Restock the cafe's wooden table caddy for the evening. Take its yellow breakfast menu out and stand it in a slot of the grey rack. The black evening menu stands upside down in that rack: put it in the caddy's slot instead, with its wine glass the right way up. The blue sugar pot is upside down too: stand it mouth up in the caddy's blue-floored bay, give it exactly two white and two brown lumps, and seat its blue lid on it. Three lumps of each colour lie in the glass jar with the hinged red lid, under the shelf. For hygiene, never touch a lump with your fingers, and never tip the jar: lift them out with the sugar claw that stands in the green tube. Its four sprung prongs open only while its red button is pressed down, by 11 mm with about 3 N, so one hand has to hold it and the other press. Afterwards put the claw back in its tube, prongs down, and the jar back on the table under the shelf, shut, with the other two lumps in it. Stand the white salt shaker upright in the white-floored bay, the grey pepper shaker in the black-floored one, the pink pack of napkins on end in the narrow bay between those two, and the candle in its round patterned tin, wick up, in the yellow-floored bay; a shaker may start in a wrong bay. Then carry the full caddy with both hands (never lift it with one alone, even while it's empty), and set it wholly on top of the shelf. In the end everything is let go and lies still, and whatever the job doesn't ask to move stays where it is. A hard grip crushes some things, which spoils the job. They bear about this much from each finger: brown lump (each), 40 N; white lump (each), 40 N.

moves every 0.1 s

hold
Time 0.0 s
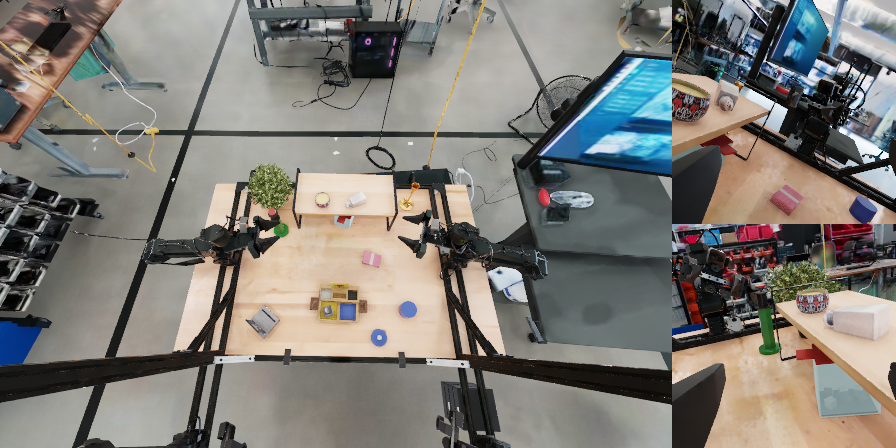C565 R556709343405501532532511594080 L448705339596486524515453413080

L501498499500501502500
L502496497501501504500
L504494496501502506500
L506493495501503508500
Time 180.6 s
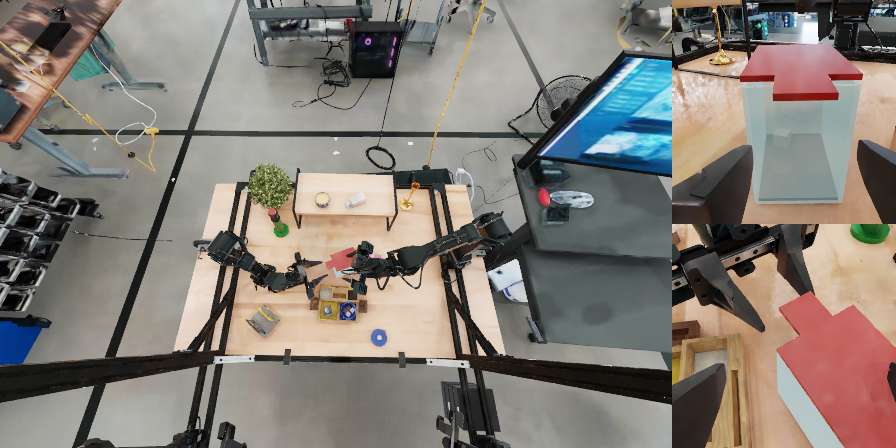C565 R507728307425564515516496599079 L487741313592514536536499407049

R521519422504468481500
R532519416505464479500
R542517415505462479500
R551515423505464480500
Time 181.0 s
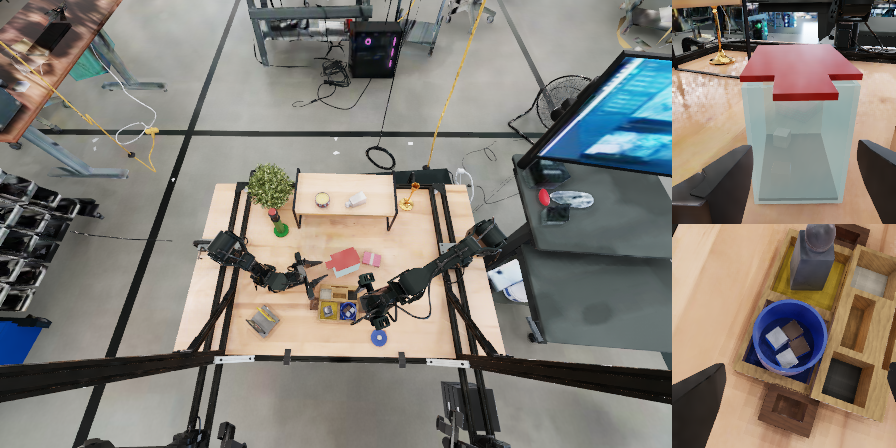C565 R521735275446583487466492594079 L487741313592514536536499407049

R554513433504467481500
R551509447504471484500
R542505463503478487500
R527502478502487492500
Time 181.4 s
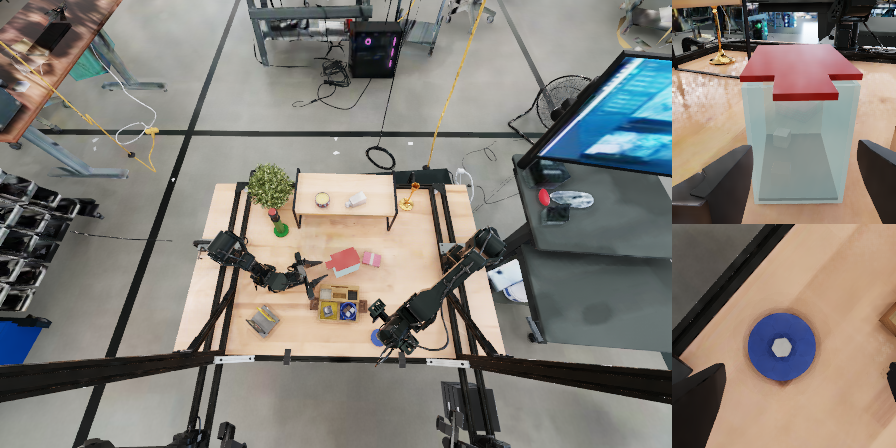C565 R539739255472593477434499575079 L487741313592514536536499407049

R511500491501495497500
R502501498
hold
hold
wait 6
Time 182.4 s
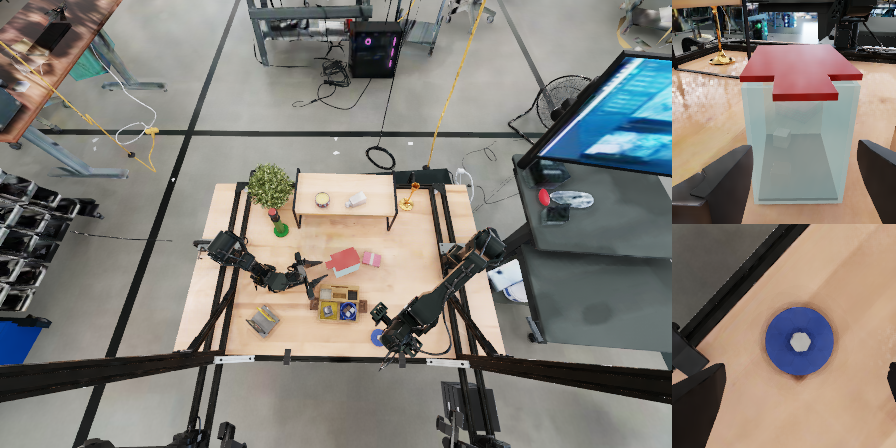C565 R540739254474594477432499573079 L487741313592514536536499407049

L505500502500501500530
L510499503500501499530
L513500505500501499520
L513500505
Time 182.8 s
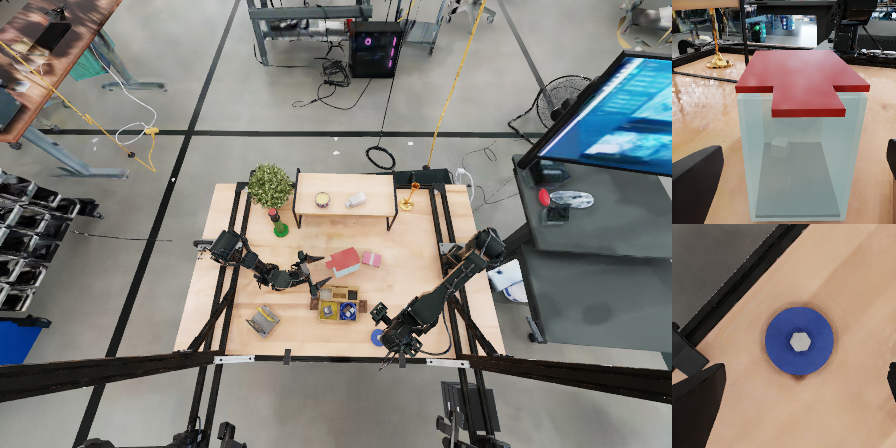C565 R540739254474594477432499573079 L491741315593513535535498407078

L508500503
L507501502
L509502503
L509501503
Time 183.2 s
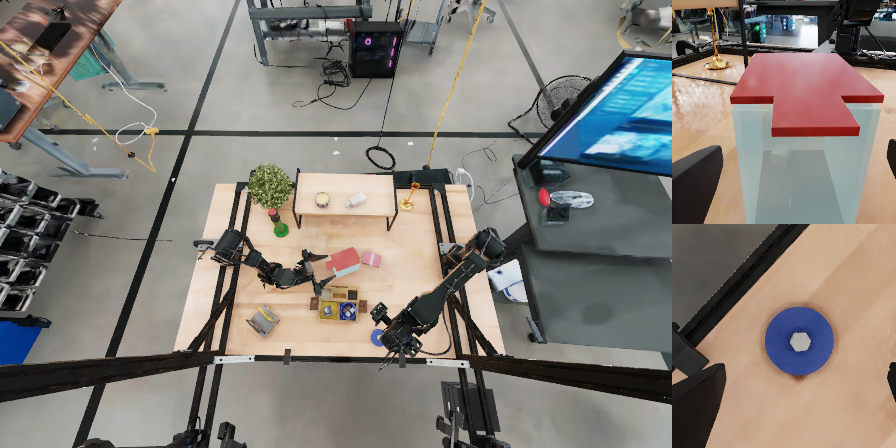C565 R540739254474594477432499573079 L494741316593513535535498406079

L508501502
L507501503
L507502502
L506502502
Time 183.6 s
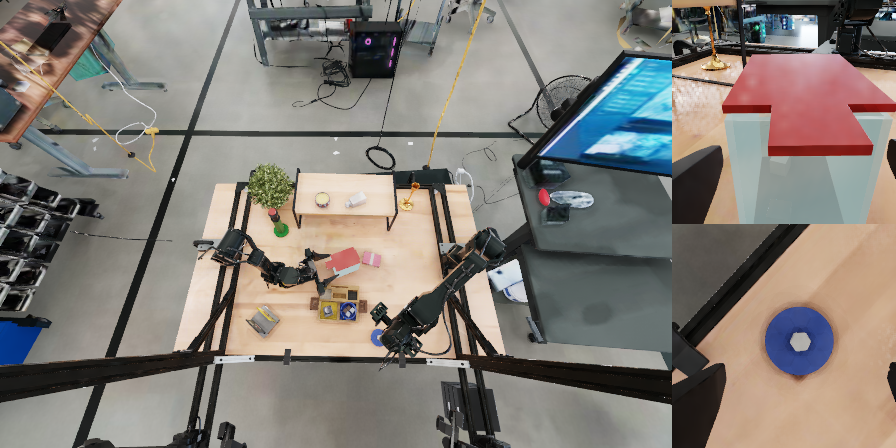C565 R540739254474594477432499573079 L497741317593513535535498406079

L506501502
L505501502
L505501502
L505501502
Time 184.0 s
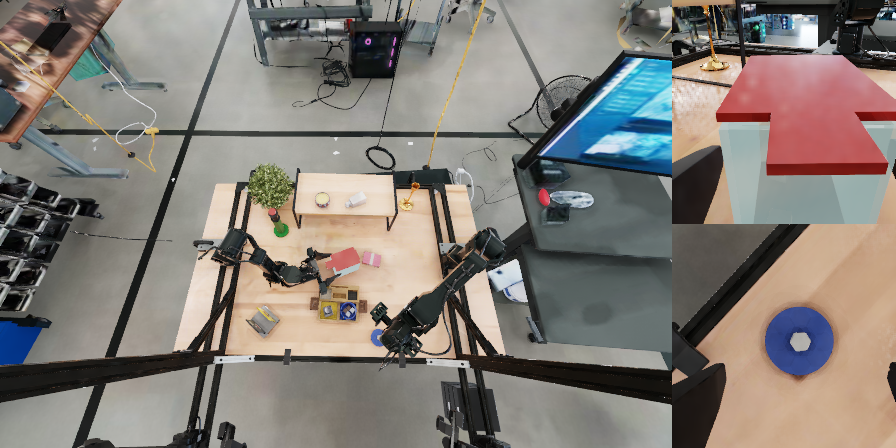C565 R540739254474594477432499573079 L499742318593513535535498406079

L505501502
L504501502
L504501501
L505500502
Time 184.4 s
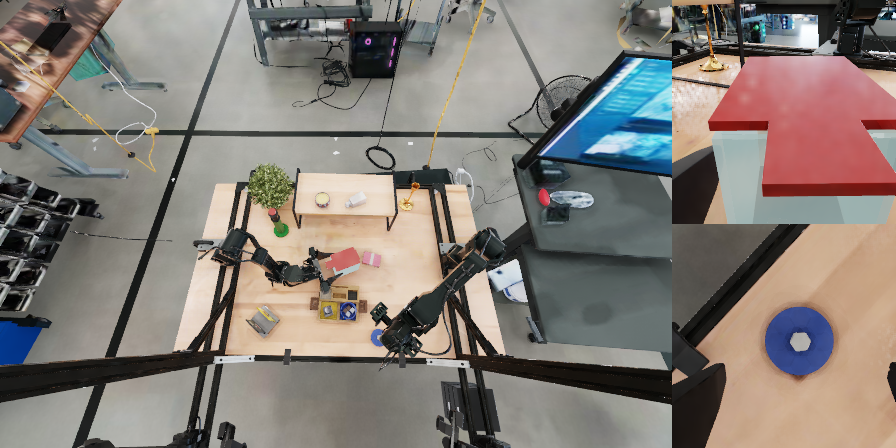C565 R540739254474594477432499573079 L501742318593513535535498406079

L504502502
L502501501501500500481
L501501500501500500481
L500500500501500500487
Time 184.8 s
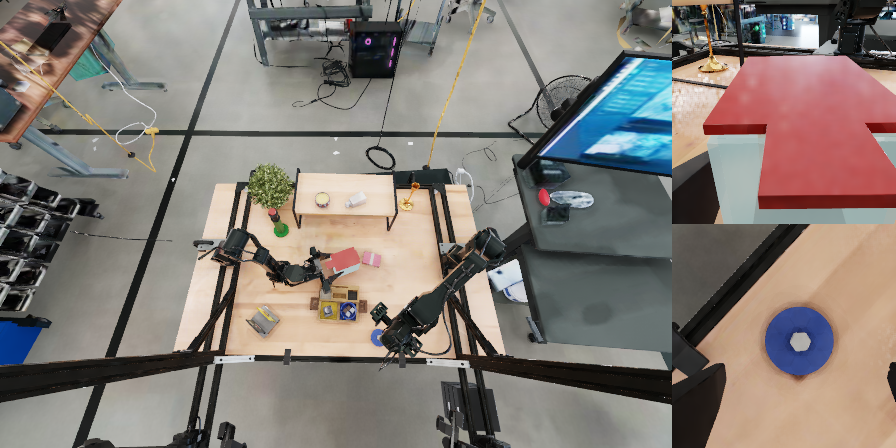C565 R540739254474594477432499573079 L501742319593513535535499406070

L501500500500500500491
L500501500500500500491
L500500500500500500490
L500497499
L500493500
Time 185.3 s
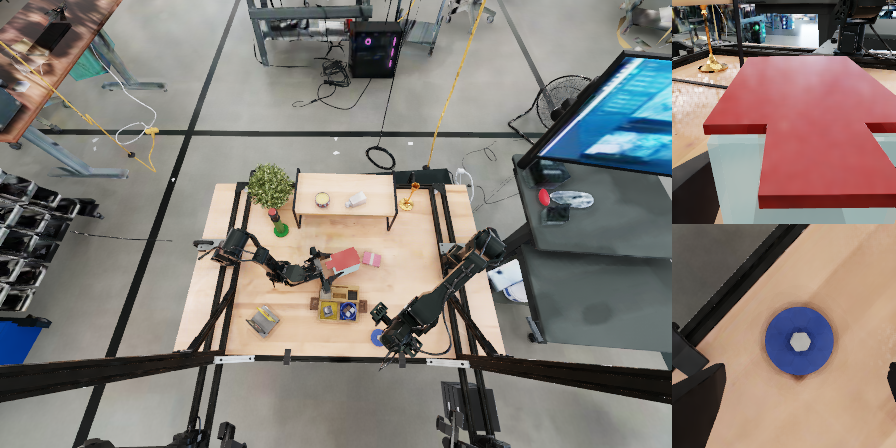C565 R540739254474594477432499573079 L501742319593513535535499406070

L500495500
L500497501
hold
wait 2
L498499505
